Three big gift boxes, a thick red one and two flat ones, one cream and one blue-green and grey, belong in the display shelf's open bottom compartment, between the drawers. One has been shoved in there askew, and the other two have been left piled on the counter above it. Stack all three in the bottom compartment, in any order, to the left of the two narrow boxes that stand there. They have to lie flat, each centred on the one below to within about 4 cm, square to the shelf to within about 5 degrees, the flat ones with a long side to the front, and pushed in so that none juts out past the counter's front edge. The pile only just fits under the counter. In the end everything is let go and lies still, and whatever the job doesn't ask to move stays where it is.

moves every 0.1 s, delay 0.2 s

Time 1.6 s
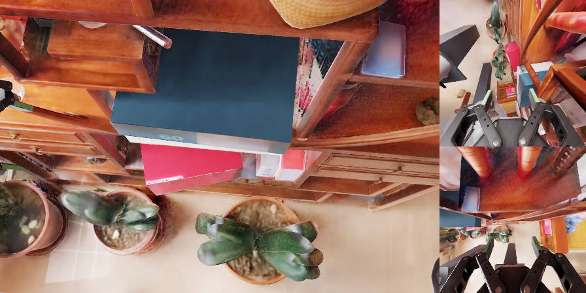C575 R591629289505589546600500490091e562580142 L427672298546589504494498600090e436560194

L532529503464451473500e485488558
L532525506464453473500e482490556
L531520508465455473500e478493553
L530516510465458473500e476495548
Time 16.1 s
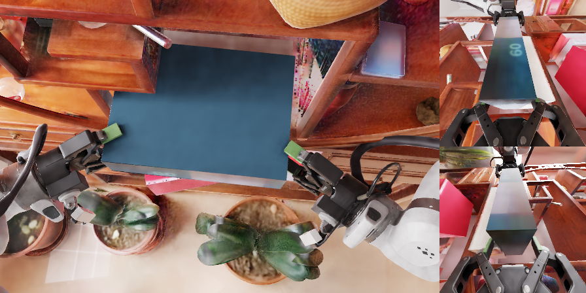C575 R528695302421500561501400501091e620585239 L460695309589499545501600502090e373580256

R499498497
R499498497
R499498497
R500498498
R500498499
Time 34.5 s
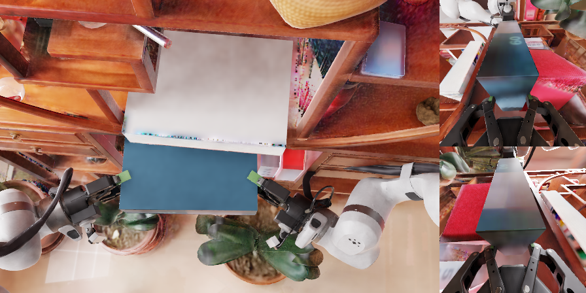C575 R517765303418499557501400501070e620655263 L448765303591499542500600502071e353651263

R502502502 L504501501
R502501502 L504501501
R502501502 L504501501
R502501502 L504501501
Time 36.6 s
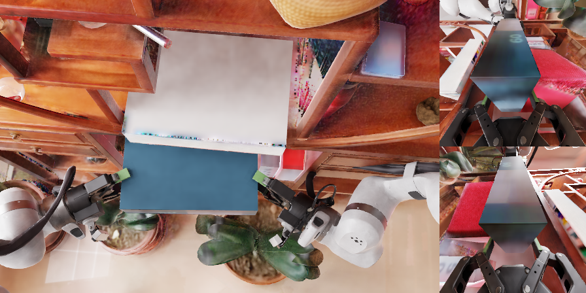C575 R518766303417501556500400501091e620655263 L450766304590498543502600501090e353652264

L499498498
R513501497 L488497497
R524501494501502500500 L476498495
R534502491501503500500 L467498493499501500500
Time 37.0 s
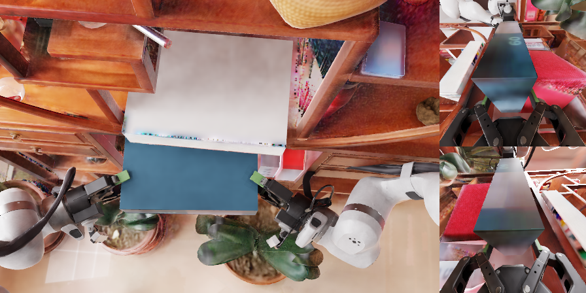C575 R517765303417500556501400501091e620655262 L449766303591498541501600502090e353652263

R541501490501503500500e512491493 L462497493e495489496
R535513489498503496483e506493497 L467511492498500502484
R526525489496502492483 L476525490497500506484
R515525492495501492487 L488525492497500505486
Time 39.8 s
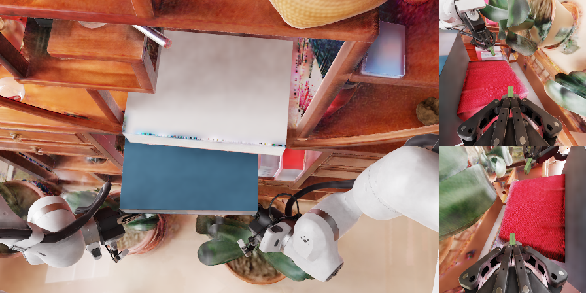C575 R509806300432538563473408527000e588668274 L457804292584538539466593484000e370666276

R494503501 L512506501501497501500e518506510
R497502502 L510505501501496500500e516505509
R501502502e487496504 L508505500501497500500
R503501502e489496503 L505505500
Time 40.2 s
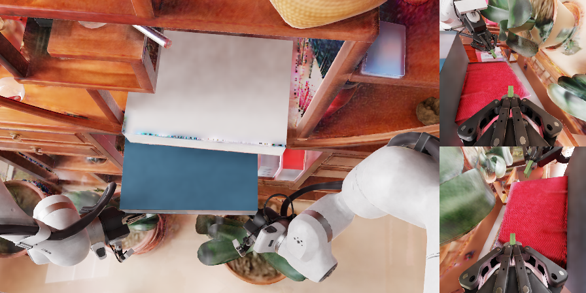C575 R507807300433538563472408526000e584668275 L459805292584538540466593483000e373666278

R503501500 L502505501
R503501500 L501505501501497501500
R503500501 L502504500
R503500501 L503504499
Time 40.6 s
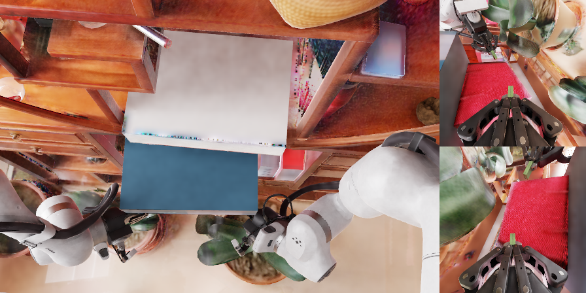C575 R507807300433538564472408527000e582667276 L460805292583538541466592483000e376666279

L503503499
L502502500
hold
R500499498
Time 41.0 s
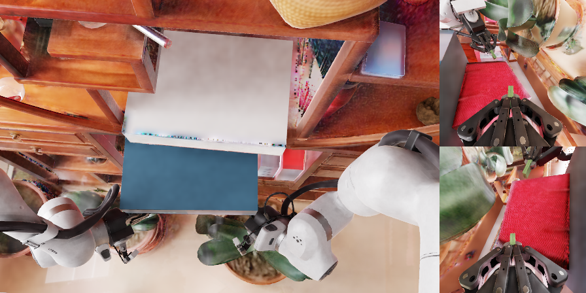C575 R507807301433539563472408527000e581667276 L461806292583538542466592483000e376667279

R500499498
R500499498
hold
hold
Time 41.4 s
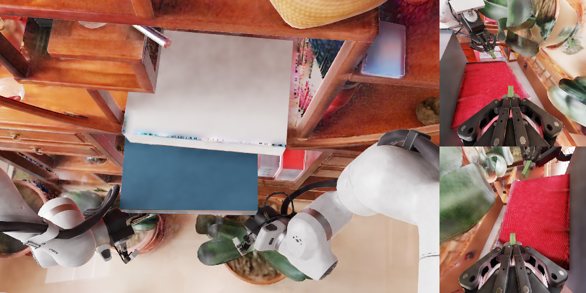C575 R507807301433539563472408527000e581666276 L461806292582538542465592484000e377667279

hold
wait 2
R500499507500504500500 L500499507500497500500
R500500513500508500500 L501499515500495500500
R498500515500509500500 L500499521500493500500
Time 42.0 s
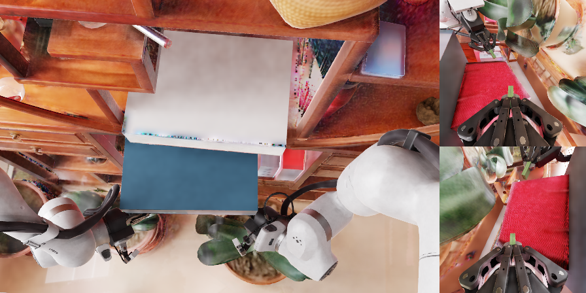C575 R508807301434539564472408528000e581666276 L461806293582538542466592483000e377667280

R496500514501509500500e488501501 L499499524500493500500e509498506
R495500513501508500500e484501501 L498500523500493500500e511497508
R494501510501506499500 L497500521500494500500
R492502508500504499500 L497500521500495500500
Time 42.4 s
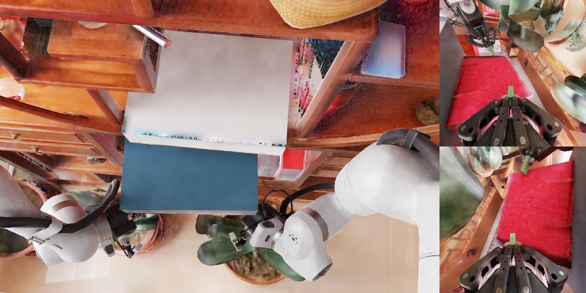C575 R508806306440539570476408531000e580666277 L461806298579538548467592481000e378667280

R493502509500505500500 L494499527501494500500
R494501511500505500500e483499501 L492498533501493500500e511494510
R494502512500506500500e482500501 L490498538501492500500e513493511
R492503511500505500500 L490498542501492501500
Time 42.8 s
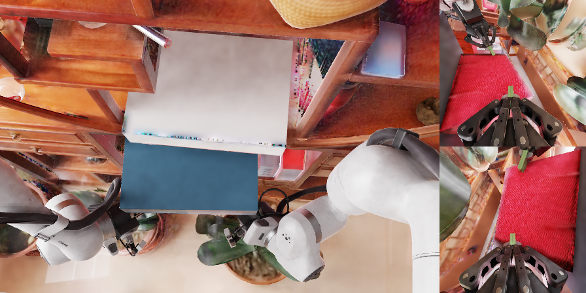C575 R507806308444540573477408532000e576666277 L462807299578539550467592479000e380667282

R491502511499504500500 L489497543501492501500
R492503512499505500500 L488496543501492500500
R493503513499506501500 L488495543500491499500e511491510
R494503510499504501500 L490494537500493499500e512490511
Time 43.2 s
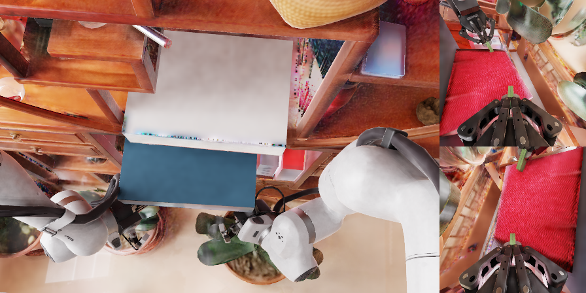C575 R506806311449540576478408533000e573665278 L461808305574540554467592478000e384666284

R494504508500504501500 L491494535500493499500
R494505508500504500500 L491494533500494499500
R494506508500504500500 L491494533500494499500
R494506506 L491494530500495498500e512491510
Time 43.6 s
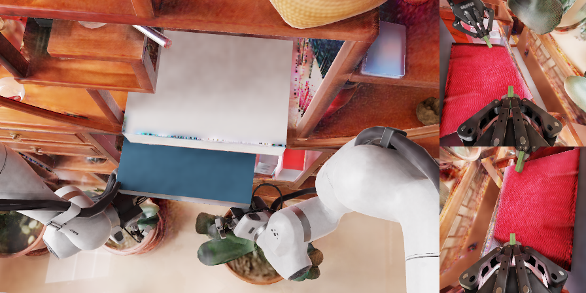C575 R506805313452540578480408535000e572665278 L461808310571540557467591476000e386666285

R494506506 L491494529500495498500e514490510
R495507505500502500500 L492494529500495499500
R495507506500503499500 L492494529500496499500
R494508506500503499500 L492494530499495499500
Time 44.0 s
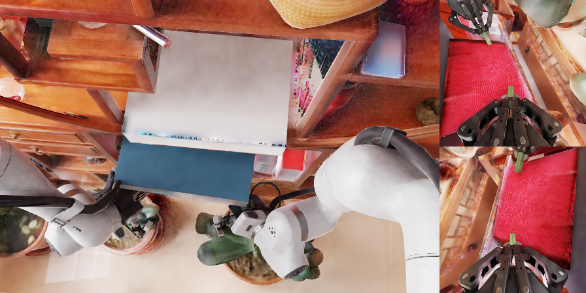C575 R505805315454540579481408535000e572665278 L460808313570540559468592476000e388665286

R494508505 L491493528500495498500e511491508
R494508503 L492494525500496498500e510491507
R495509502 L493494522500497499500
R495509501 L493494520
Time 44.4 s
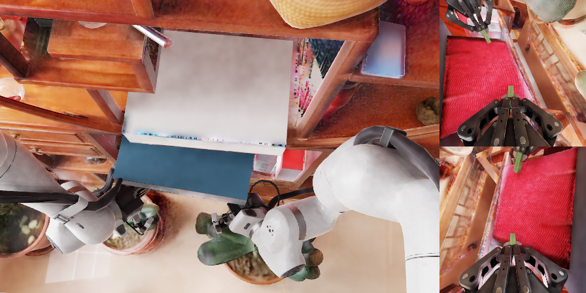C575 R505805316455540580482408536000e572665278 L460808315568540561469592475000e391664288

R495509501 L493494520499497499500
R495509501 L493494520499497498500
R496509501 L493494519499497498500
R497508500 L493494519499497498500
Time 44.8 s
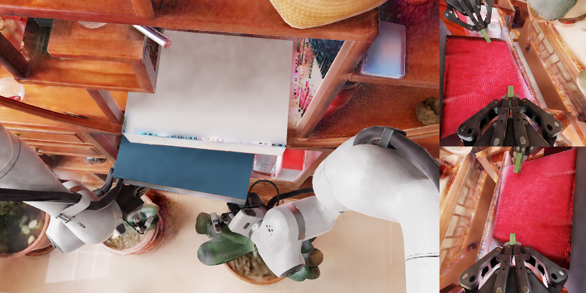C575 R505805316456540580482408536000e572666277 L460808316568540561468592475000e392664288

R499506500 L493494519
R500503500 L493494519
L493494519
L493494519
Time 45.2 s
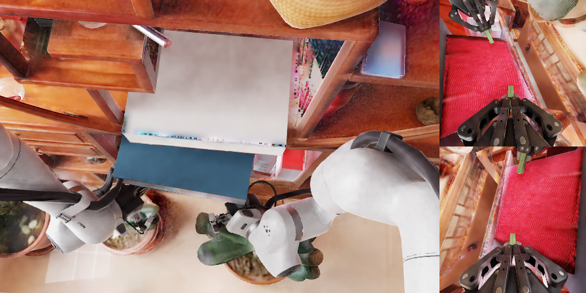C575 R504807316456540580481408535000e572668277 L460808316568540561469592475000e392664288

L493494519
R500498500 L493494519
R500498500 L493494519
R500498500 L493494519
R501498500 L493494519
R501498500 L493494519
R501498500 L493494519
R500500500 L500500500500500500500
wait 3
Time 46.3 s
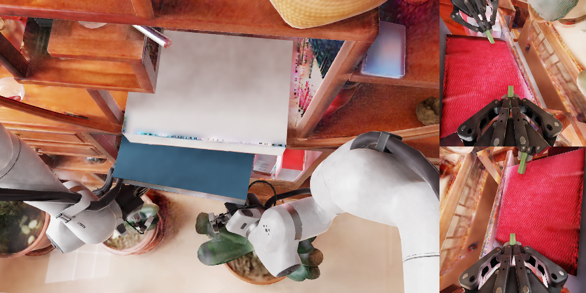C575 R504807316456541580481409536000e571668277 L460808316568540561469592475000e392664288

hold
hold
hold
hold
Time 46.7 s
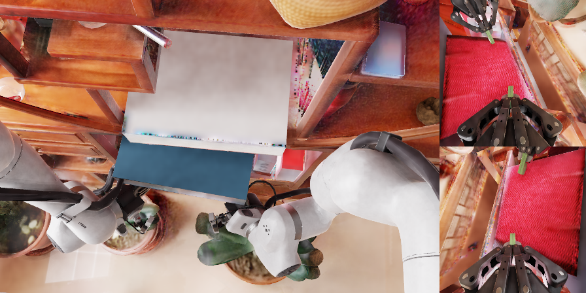C575 R504807316456541580481409536000e571668277 L460808316568540561469592475000e393664288

L496498508500497499500
L494497515500493499500
R500500501 L492496519499493499500
R500500501 L490495523500494499500e505493504
R500500502 L489495526500495499500e507492506
R500500502 L488494528500496499500
L488494528500497499500
